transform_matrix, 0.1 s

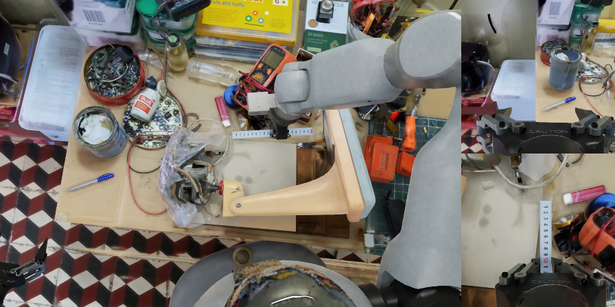R 408 -147 62, 2 9 -100, 98 -21 0, 19. L 296 443 177, 75 -32 -58, -38 -93 3, 101. Camera 122 35 1234, 22 -6 -97, -26 -97 0
right matrix: 0.205 0.979 0.016 0.408 0.974 -0.206 0.093 -0.147 0.094 -0.004 -0.996 0.062; gripper: 0.019
left matrix: 0.545 -0.377 0.749 0.296 -0.199 -0.926 -0.321 0.443 0.815 0.026 -0.579 0.177; gripper: 0.101

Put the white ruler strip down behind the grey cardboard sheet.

right matrix: 0.204 0.979 0.015 0.408 0.975 -0.204 0.091 -0.147 0.092 -0.004 -0.996 0.062; gripper: 0.000
